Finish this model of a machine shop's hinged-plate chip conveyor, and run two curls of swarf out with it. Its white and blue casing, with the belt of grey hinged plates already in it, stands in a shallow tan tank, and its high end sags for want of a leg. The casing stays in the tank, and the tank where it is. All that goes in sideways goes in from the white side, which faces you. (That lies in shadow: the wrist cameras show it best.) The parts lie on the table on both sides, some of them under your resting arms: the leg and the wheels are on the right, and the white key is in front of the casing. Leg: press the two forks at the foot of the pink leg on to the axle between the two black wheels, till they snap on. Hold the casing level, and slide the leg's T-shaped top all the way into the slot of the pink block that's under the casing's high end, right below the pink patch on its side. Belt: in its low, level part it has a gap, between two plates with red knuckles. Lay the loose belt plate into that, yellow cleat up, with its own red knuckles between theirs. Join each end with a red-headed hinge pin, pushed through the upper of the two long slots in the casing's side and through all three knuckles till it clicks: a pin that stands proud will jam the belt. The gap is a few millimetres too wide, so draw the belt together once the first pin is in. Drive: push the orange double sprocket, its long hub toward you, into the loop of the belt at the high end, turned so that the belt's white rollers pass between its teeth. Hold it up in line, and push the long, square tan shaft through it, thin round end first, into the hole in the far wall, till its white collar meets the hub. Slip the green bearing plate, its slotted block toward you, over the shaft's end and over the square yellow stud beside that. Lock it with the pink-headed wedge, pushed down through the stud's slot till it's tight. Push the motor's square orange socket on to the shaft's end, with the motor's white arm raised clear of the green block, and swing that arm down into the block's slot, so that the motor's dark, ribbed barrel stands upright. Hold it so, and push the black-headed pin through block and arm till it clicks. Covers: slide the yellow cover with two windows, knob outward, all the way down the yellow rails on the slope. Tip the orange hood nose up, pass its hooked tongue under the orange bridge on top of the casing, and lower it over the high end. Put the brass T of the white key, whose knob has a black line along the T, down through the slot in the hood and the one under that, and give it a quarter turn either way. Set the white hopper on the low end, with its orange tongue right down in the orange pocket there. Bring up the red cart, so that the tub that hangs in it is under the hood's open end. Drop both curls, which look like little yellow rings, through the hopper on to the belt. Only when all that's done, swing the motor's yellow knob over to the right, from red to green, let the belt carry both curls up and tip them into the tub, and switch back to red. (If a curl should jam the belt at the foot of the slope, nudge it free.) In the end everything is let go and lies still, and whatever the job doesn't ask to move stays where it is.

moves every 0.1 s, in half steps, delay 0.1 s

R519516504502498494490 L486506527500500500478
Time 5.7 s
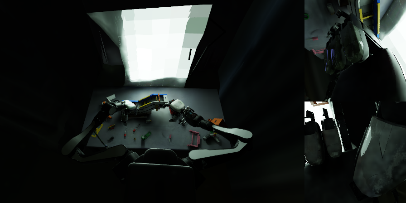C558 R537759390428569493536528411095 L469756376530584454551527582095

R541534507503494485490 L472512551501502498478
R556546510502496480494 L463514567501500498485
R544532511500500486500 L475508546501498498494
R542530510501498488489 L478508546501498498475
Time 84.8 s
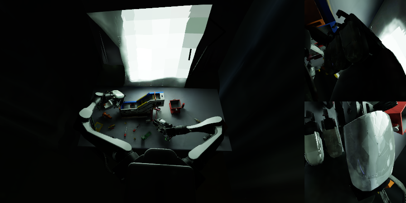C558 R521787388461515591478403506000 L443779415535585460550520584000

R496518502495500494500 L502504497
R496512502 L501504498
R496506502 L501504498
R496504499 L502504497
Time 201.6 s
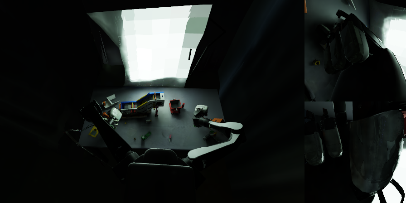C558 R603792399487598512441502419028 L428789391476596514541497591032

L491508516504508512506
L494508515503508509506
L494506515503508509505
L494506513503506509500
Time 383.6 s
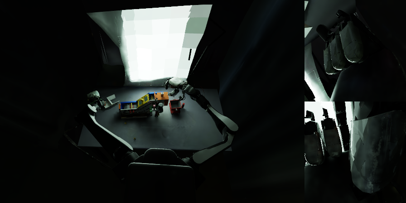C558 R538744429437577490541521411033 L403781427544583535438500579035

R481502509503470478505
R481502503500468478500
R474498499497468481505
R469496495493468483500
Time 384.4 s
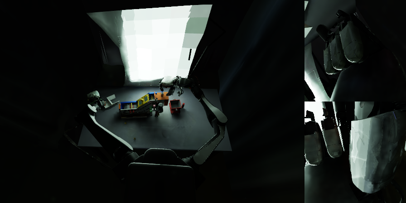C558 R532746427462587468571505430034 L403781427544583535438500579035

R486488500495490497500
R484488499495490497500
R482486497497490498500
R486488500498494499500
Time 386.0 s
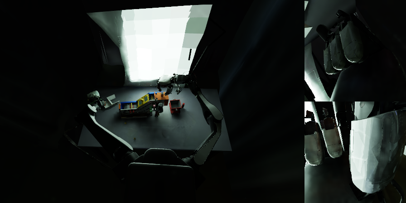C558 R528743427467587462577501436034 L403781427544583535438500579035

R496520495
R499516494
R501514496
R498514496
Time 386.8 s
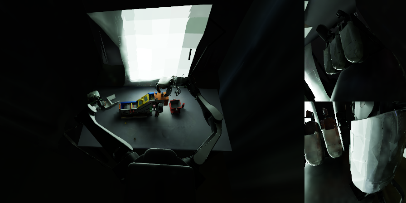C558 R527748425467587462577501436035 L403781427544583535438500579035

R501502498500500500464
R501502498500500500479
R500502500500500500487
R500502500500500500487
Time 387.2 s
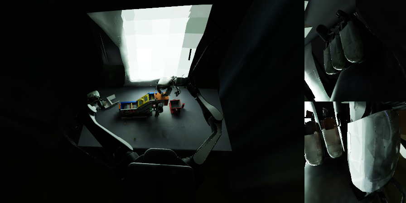C558 R527748425467587462577501436018 L403781427544583535438500579035

R500502500500500500487
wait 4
R503502500498516499490
R503502500498532499490
R501502498503538500490
R501502498506538499490
R502502497506536499490
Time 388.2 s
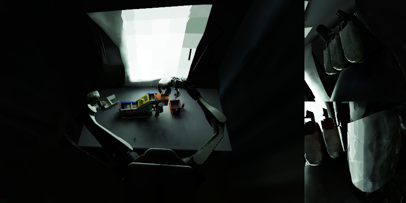C558 R527748426457585470556499417018 L403781427544583535438500579035

R501500498506536499490
R500502497504536498490
R499502494505534496490
R499502494505534496490
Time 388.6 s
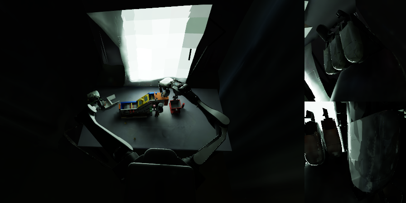C558 R527748425450585484530499404018 L403781427544583535438500579035

R499502494502534497490
R499502494501534496490
R498502496501536496490
R496500495501536496490
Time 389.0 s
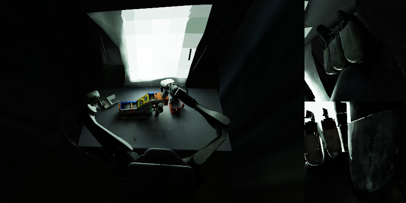C558 R528748425448585498503500400018 L403781427544583535438500579035

R498500496501536496490
R496500495501538496490
R496500495500540497490
R495500497500540497490
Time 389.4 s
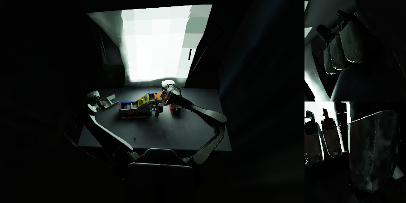C558 R528748425449585513475500403018 L403781427544583535438500579036

R495500497500540497490
R493500495500540497490
R495500497498540496490
R494500498498540496490
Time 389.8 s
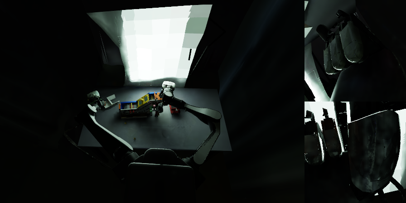C558 R528748425455585526449499414018 L403781427544583535438500579036

R494500498500540497490
R494500498500524497490
R494500498500508497490
R496500499
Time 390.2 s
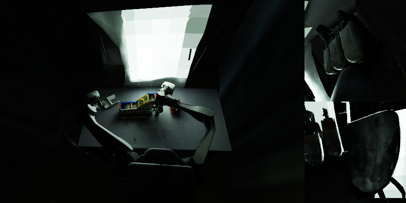C558 R527748425461586533435500424018 L403781427544583535438500579036

hold
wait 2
R498498499500500500527 L507526505
R498496499500500500527 L512550511
R498496499500500500518 L518560513
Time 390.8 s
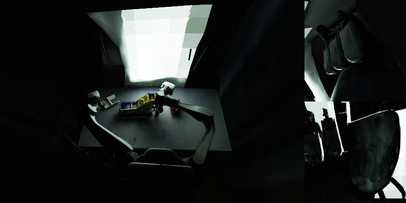C558 R527749425462586533435500424026 L404785428544583535439499579036

R500496500500500500512 L518554510
R508468496500500500508 L507528507500498500463
R513438492502500501506 L499510504502498501463
R514440498503502502505 L495496504502500501478
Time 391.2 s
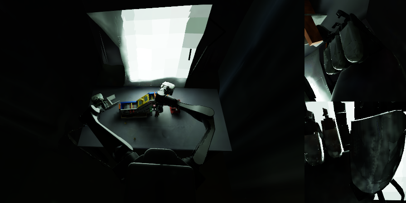C558 R528745423462587532435499424033 L407793428545583534439501579015

R535458495504496505505 L495496504502500501490
R560472488501490506505 L496496502502500501490
R570478488499492504505 L496496502502500501490
R578500503501490508500 L496498502
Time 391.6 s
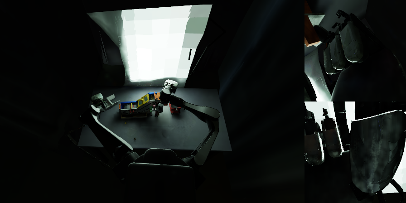C558 R535738421459586530439498420034 L407793429545583534439501579015

R574522513502482511500
R580540514501480513500
R565530509500492507500
R562534512501492506500
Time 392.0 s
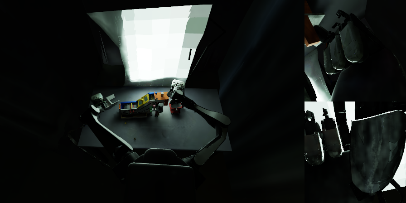C558 R546743424450583525449495414034 L407793429544583534439500579015

R557542516503482509500
R562552519504478512500
R578558518502480511500
R585558518503482509500
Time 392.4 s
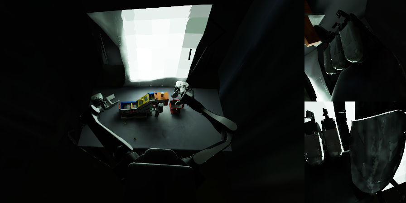C558 R553751427440578517466494406034 L407793429544583534439500579015

R581554517503482509500
R580554512503480509500
R578554511506480509500
R576552509506482509500
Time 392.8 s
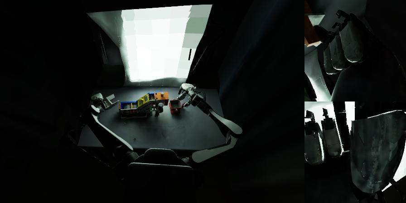C558 R564761429431572509482495402034 L407793429544583534439500579015

R580552504505478506500
R577546502504478505500
R570542500504480505500
R550530501503488500500
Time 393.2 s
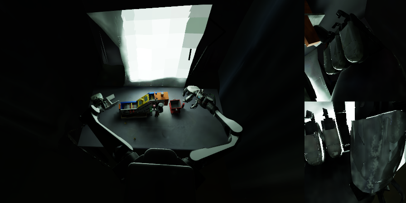C558 R576769430426567501497498400034 L407793429544583534439500579015

R536524498502488501500
R527518497500486503500
R525518496500488503500
R527516499502492501500
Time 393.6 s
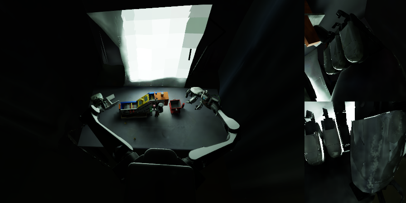C558 R582772429425566496505499400034 L407793429544583534439500579015

R523514499502492501500
R517512500500494500500
R513510499500494500500
R511508498
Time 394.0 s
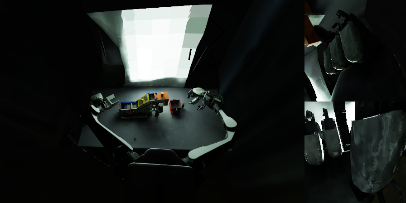C558 R585774429424565493509500400034 L407793429544583534439500579015

R511508498502494501500
R511506498
R510506500
R507504500
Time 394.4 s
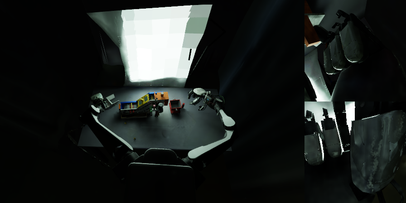C558 R587775429424564491511500401034 L407793429544583534439500579015

hold
hold
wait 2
L500466500
L503436500
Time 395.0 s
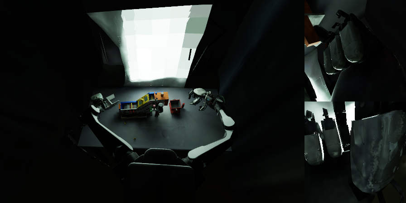C558 R587776429424565491512500401034 L407792429544583533439500579015

L518406498502508497490
L533396494504518491490
L555408485505530489490
L570424476504536491490
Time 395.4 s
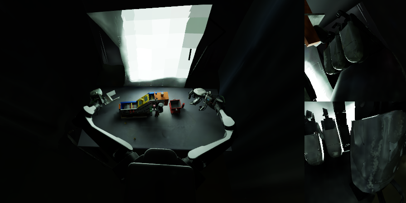C558 R587776429424565491512500401034 L413772429552579532448500585015

L574450471502536494490
L573470473502532494490
L564482474501528496490
L565488473502526494490
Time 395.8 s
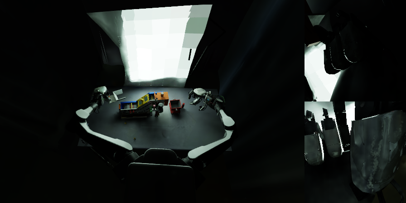C558 R587776429424565491512500401034 L427765424562576521468500595015

L562490470502526497490
L553492473504524498490
L537496482502516497490
L528504485500514500490
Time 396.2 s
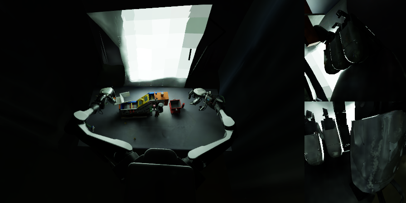C558 R587776429424565491512500401034 L437764420566574512483499599015

L526506487498514499490
L526508487500512497490
L522508489501510498490
L520506489500508500490
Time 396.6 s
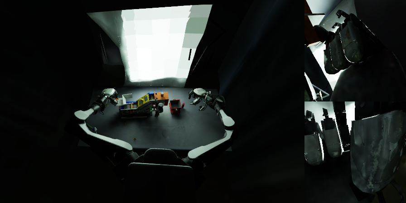C558 R587776429424565491512500401034 L441764418568573508490499599015

L517506493498508499490
L515504493500506497490
L512506494500506500490
L512504494
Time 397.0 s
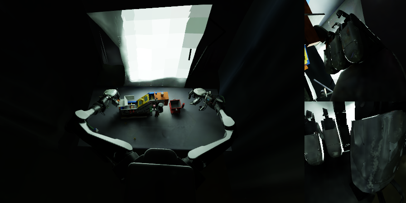C558 R587776429424565491512500401034 L444765417569572504494500600015

L513504495500504497490
L512502494
L505502496
hold
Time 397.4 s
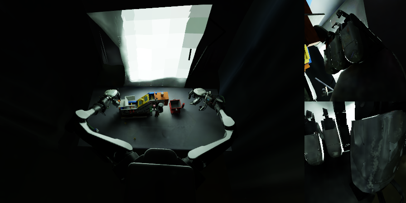C558 R587776429424565491512500401034 L445765416570572503496499600015

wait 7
L499504502500502500490
L499508502501504498490
L497510500
L495510504
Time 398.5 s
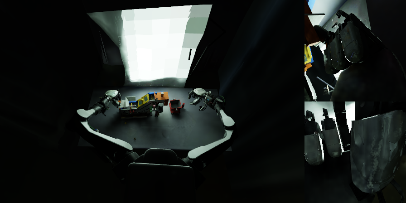C558 R587776429424565491512500401034 L446767415570571502498500600015

L495510504502500497490
L496510502
L496506502
hold
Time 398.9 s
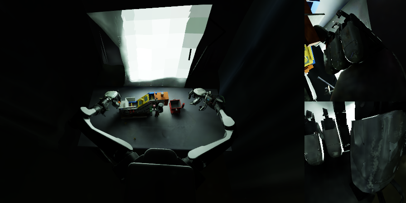C558 R587776429424565491512500401034 L445769415571571501499499600015

L498498503
L498498503
L498498503
hold
hold
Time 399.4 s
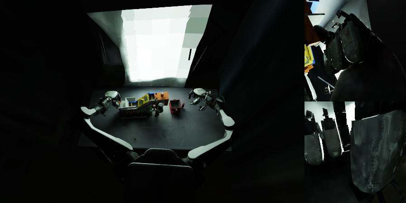C558 R587776429424565491512500401034 L445769416571570502498499600015

hold
L500504503
L500508503500496497490
L502506501
L501508498500504500490
L501510498499508502490
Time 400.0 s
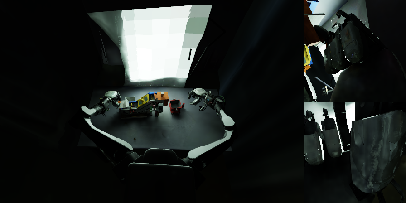C558 R587776429424565491512500401034 L445769416572569503497499600015

L498512499
L498516499499498502490
L501514498
L502512497
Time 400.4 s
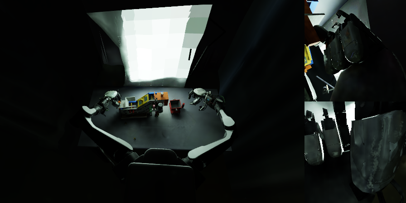C558 R587776429424565491512500401034 L445770417573569503497498600015

L502512497
L501512496
L501512496
L501512496
L503512495
L501510496
L501510496
